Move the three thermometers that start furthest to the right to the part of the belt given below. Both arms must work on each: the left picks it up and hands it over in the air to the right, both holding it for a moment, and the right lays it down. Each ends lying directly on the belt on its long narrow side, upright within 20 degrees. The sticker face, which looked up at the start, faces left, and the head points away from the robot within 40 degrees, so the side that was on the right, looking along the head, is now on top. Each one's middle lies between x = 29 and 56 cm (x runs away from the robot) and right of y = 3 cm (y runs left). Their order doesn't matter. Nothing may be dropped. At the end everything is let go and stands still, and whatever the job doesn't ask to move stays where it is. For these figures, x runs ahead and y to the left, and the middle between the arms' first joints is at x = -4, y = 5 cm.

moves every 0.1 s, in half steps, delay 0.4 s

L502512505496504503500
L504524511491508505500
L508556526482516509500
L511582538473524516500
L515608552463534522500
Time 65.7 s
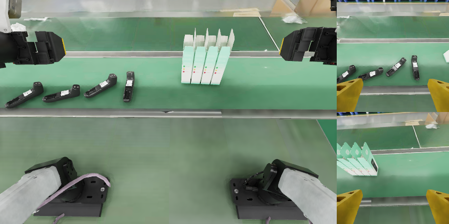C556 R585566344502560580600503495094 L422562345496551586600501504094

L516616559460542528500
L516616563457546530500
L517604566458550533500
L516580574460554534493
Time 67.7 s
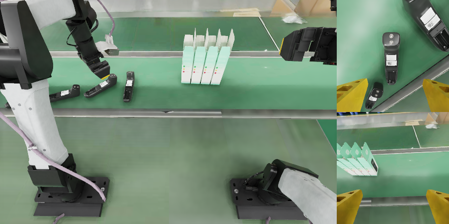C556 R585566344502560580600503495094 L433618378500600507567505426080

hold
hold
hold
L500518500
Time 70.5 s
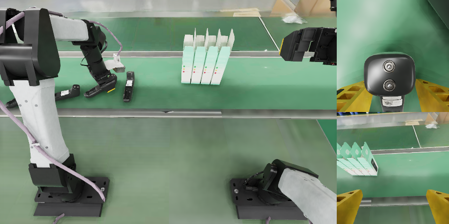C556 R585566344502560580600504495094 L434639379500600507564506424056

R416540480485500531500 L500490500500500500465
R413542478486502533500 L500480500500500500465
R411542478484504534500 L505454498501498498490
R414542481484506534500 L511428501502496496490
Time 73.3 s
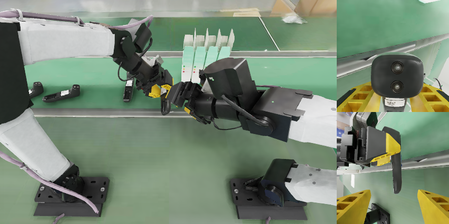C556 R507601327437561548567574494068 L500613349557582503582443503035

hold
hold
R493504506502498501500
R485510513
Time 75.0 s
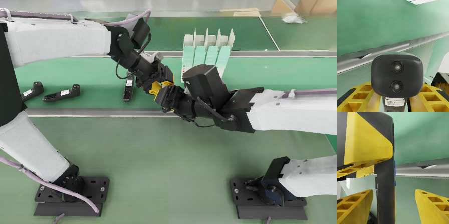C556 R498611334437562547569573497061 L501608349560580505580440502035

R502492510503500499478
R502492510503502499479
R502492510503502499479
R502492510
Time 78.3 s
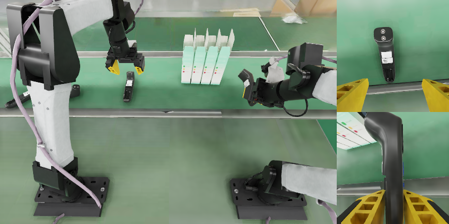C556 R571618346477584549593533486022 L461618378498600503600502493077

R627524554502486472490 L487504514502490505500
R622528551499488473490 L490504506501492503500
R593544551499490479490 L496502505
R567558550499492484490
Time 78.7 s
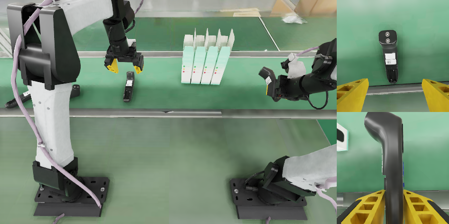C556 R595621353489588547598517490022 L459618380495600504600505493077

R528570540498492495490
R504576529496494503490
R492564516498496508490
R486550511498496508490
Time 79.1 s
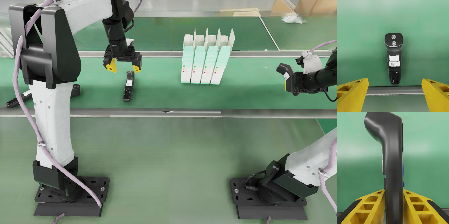C556 R619625363504588548600500493022 L457619381493600504600507496077

R481534507500496509490
R479528503500498509490
R478524500500498509490
R476524495498498510490
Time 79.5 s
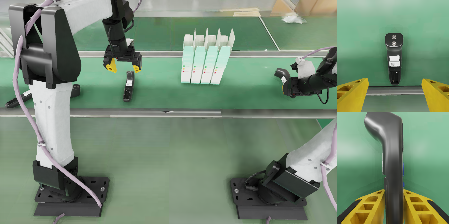C556 R625635369508588547600494495022 L457619381493600504600507497077

R475524492497498512490
R473524492497498512490
R473524492497498512490
R473526492496498514490
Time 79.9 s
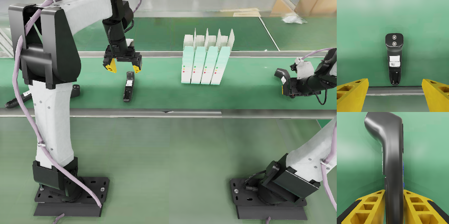C556 R626637370509587549600492495022 L457619381493600504600507497077

R475524492497498512490
R475520492497498512490
R478512494498498508490
R485506499499498506490
R489504499
R494502499
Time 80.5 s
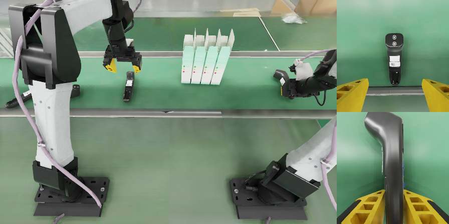C556 R625639370508588548600494495022 L457619381493600504600507497077

hold
hold
hold
R498508499
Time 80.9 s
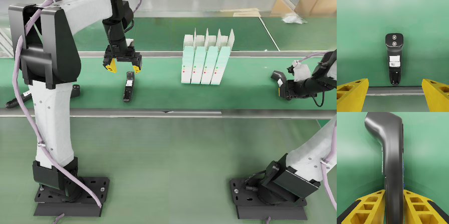C556 R623640369505588548600497496022 L457619381493600504600507497077

R498512499
R498518499
R499524497
R500500500500500500490
R500500500
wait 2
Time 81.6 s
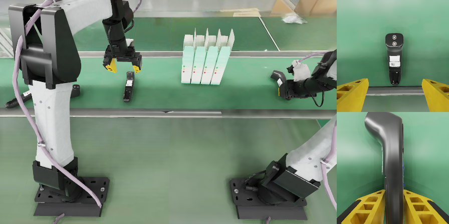C556 R623640370505587549600497496022 L457619381493600504600507497077

R500500500500500500527 L502518501
R500500500500500500527 L503536504
R503492499500500500521 L503570504499498502500
R503486499 L504598497495496502500
R503470495 L502604490492496503500
R505454494 L501596485492498503500
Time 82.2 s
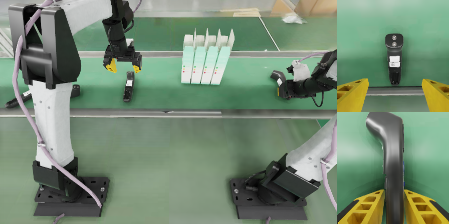C556 R623640370505587549600497496026 L457619381493600504600507497077

R500434491506500496500 L502566487
R496414494511500496500 L502542487
R477406492513500500500 L502526490497498501492
R455410487514502504500 L502518490497498501492
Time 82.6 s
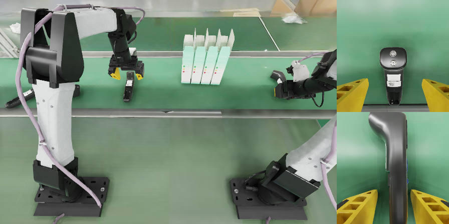C556 R621640368502589546600500496048 L458632383493600506600507498077

R424430477512502512500 L502514492497498501489
R402446469508502520500 L502514492497498501493
R395454465507502523500 L502514492497498501487
R392454466509504524500 L503512493497500501490
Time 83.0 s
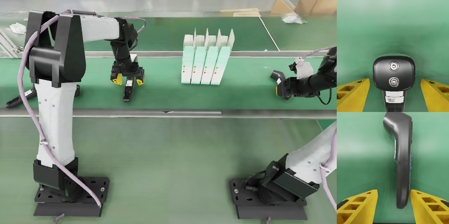C556 R618632365499589545600503496048 L457638383493600505600507498072

R390452465508504526500 L503508495497500501460
R388454465507506528500 L504504497500500500460
R390456465507506528500 L501502498500500500464
R391460464507508528500 L501502498500500500466
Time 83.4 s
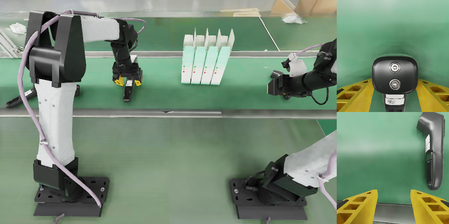C556 R601625359490588545599513497048 L457639382493600505600507498056

R390460461504508529500 L501492498500500500466
R390462461503508530500 L501484498500500500466
R392462462503508530500 L504460497
R392464462501510529500 L504436495501500498490
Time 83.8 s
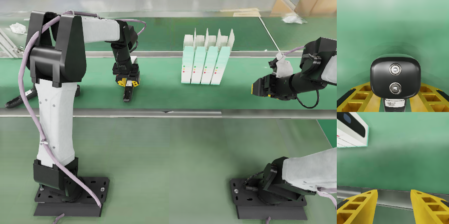C556 R583620353479586546597525498048 L457639382493600504600507499035

R393464460501512531507 L524414487504500486490
R396466462501514531507 L548394487511500477490
R399468465501516529507 L583380469515498459490
R402468469500516529500 L608378445514498447490
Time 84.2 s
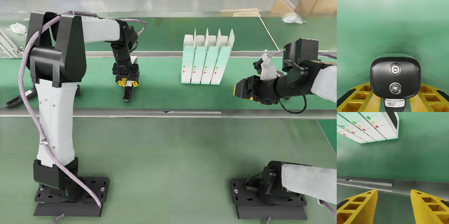C556 R561615345465582546592539500048 L457639380492600502600508499035

R406470469498518528505 L625392424510498438490
R407470471498520528500 L633406417505498434490
R411470473499522526505 L634410409501498432490
R414470477499522526500 L633408406500498429490
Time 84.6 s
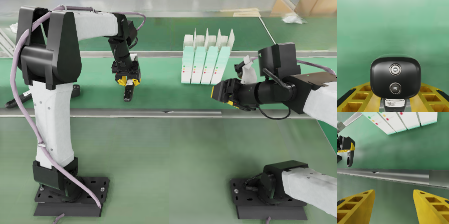C556 R542610339453576545585552502056 L460632376497600500600503500035

R428474484500524524500 L622408412499498433490
R443478490499524520500 L610408417496498438490
R464486501500522513500 L585422434495498451490
R479486508502520510500 L562434450494498462490
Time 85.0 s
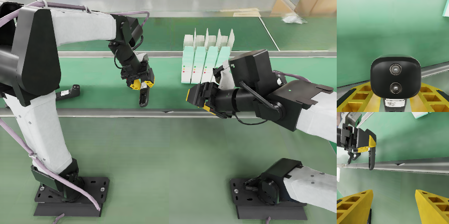C556 R519605330440568542575566502062 L481622362529596504596471500035

R495484515506518507500 L537446469497500474490
R502484519506514505500 L522452482500500482490
R506482520509512504500 L514454489504502486490
R507482519510510502500 L512454493506502487490
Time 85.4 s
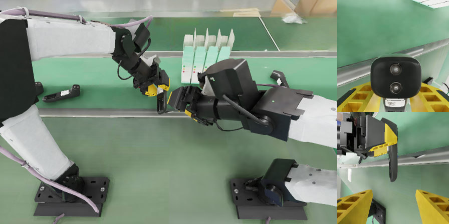C556 R507603325435563543569572497063 L497615352552585505585448501035

R505482518510508502500 L512454493508504488490
R506482516510506502500 L512456494508504488490
R505486513508506502500 L511462496507504490490
R505488509506504501500 L508478497503504493490
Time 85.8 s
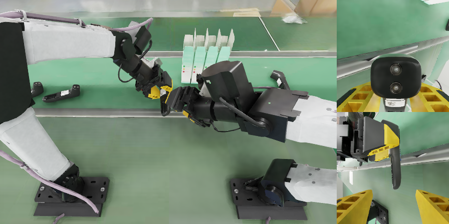C556 R506603325436563544568573494063 L499615349556583503583444505035

R504490506 L504490500
R501492503 L504496502
R499494502 L501496503
L500498504
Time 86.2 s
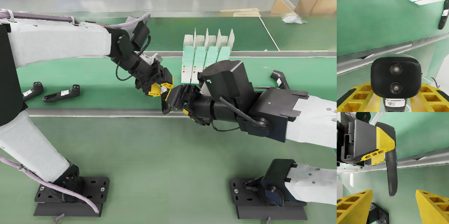C556 R506602326437562547568573494063 L500610348559580505580440503035

L500498504
L500498504
L500498504
L500498504
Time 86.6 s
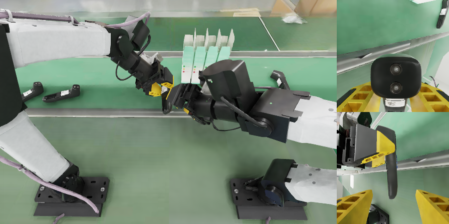C556 R507602327438561549567574494063 L501609348560580504580439503035

L500498504
L500498504
L501498503
hold
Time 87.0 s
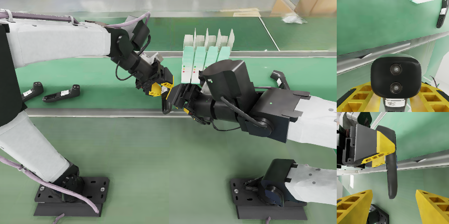C556 R507602327438561549567574494063 L501609348560580504580439502035

hold
hold
R489508510
R474518521502496501500
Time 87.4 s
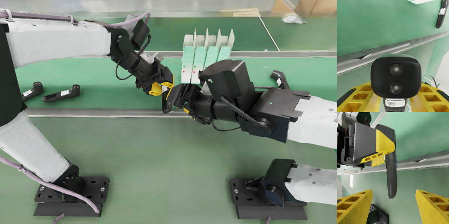C556 R507602327438561549568574495063 L501609348561579505579439501035

R460540532499494497500
R452554537498492495500
R463548531496494494500
R474530523
R485508513
R491500509
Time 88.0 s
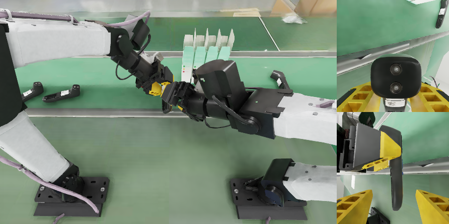C556 R501604331436558550566575498063 L501609348561579505579439501035

R495500506
R496500505
R496500505
R496500505499500502489
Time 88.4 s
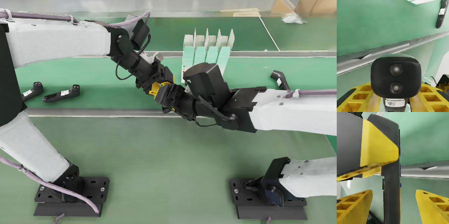C556 R498609334437561548568573498063 L501609348561579505579439501035

R497500505500500500489
R499502502500500500494
hold
hold
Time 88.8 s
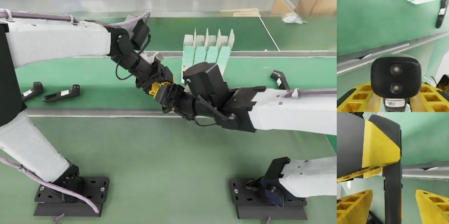C556 R497609334436560548568573498061 L501609348561579505579439501035

hold
R500500500500500500460
R500500500500500500460
R500500500500500500468
R502502501498500499478
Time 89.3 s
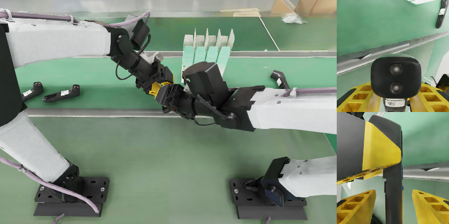C556 R497609335436560548568573498053 L501609348561579505579439502035

R502502501498500499478
R502502501500500500478
hold
hold
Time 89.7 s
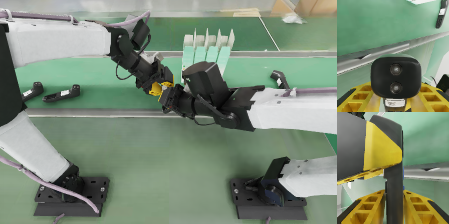C556 R497609335436560548568573498022 L501609349561579505579439502035

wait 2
L500500500500500500530
L500500500500500500530
L493492501500500500524
L484484501
R516502499500500496490 L467466500
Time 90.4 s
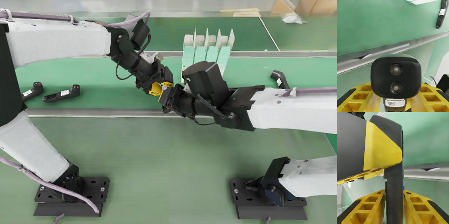C556 R497609335436560547568574499022 L501609349561579505579439502037

R530504501499500493490 L452450504504502500500
R571510505500500482490 L426442511511512501500
R599508505502500477490 L410440517519522502500
R628512506505498471490 L386466526527538508500
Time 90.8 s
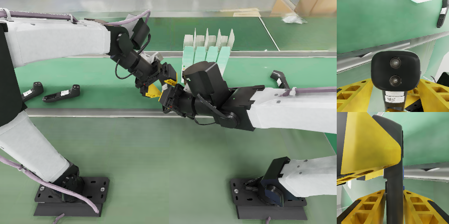C556 R497609335436560547568573498022 L500608348559580503580440503063

R643524502505494467490 L374492531533552514500
R648532500503490461490 L364520535535564519500
R645532498504488460490 L354544537534572525500
R642532499504484460490 L346550535535576530500
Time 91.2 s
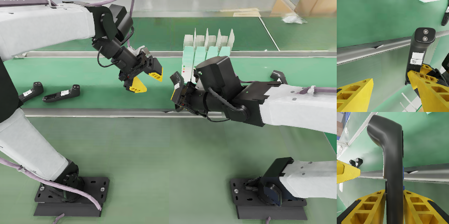C556 R507611337443567548574568494022 L489603348556583499583444504063

R642532499504482460490 L342548534536576531500
R640532504502482459490 L341546531536578532500
R634530515502480459490 L339546527530576534500
R628526534502480459490 L338548525525576536507
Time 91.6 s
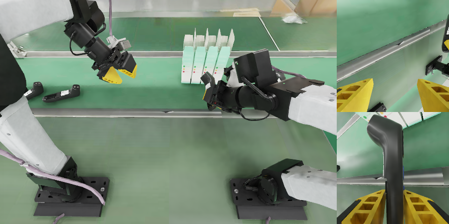C556 R538614340461578550586550489022 L465602354548588496585453476063

R625516555504480460490 L335548521522576537507
R624506574505480461490 L335546521520574538507
R627506582505482461490 L335544521520574538500
R622512583505486462490 L346542522517570535505
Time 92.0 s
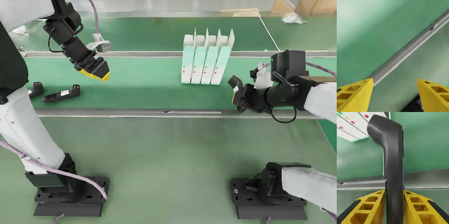C556 R564621342478585547594532487022 L441607360533594499577473442065

R620518579502488463490 L358540514513564533500
R595534570501492470490 L392532508508552526500
R574546564500494476490 L422526501502540519500
R540556546499496484490 L457520493497526512500
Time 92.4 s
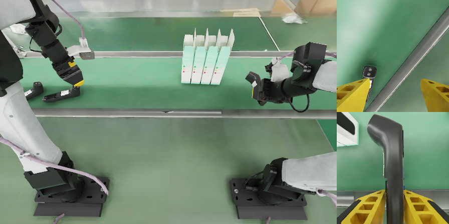C556 R586624354491588547599514492022 L417613365516599504557494418074

R519558534498498490490 L477518493495516506500
R508546520498498495490 L486516491494508504500
R502536510 L488516492495504502500
R497522505 L490514493
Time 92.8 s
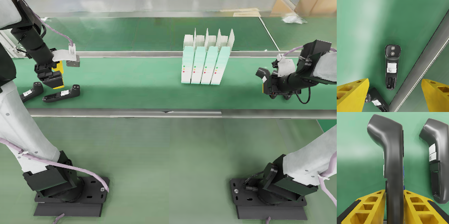C556 R602631366502588548600500495022 L401616367505599509537507407076

R497516501 L490514493
R495512497 L492512494
R495512496 L494508495
R494512495 L497506496
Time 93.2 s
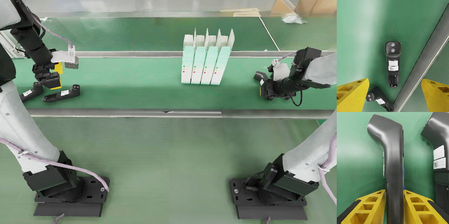C556 R604639369504587548600497496022 L400617367504600509531507405076

R494512495 L499504497
R494512495 L501504498
R494512495 L502504496
R494512493 L502504496
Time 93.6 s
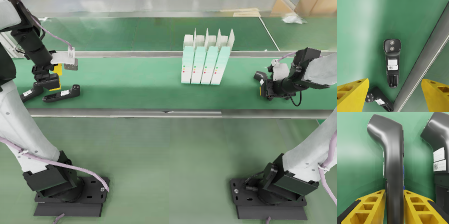C556 R604639370504587549600497496022 L399618366504600507531506405076

R496512494
R496510494
R496510494 L502502496
R496510494
R496510494
R495510496
R495510496
R496510494
R496510494
R495504496497500501526 L497516501
R495500496497500501526 L496534503
R496496494497500501522 L495564502
R495486496 L494588499
R494478493 L498590495
R495468491 L502580492
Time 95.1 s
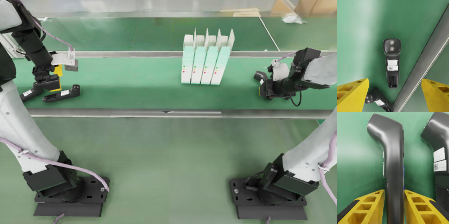C556 R604639370504587549600497496026 L399619366504600507531506405076

R495454491 L503550495
R496440494 L501530498
R491424496506500501500 L500514500500502500494
R487414498511500501500 L502506501500502500494
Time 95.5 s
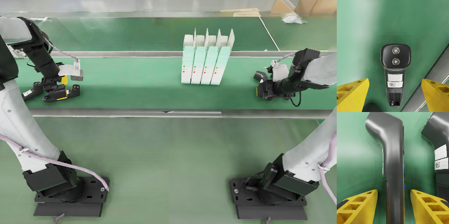C556 R604640369505588548600497496048 L398632367503600508532507405076

R473412501514500504500 L502504501500502500489
R458414500515500510500 L502504501500502500492
R437424492513500515500 L500504500500502500487
R424434484512502521500 L502502501500502500491
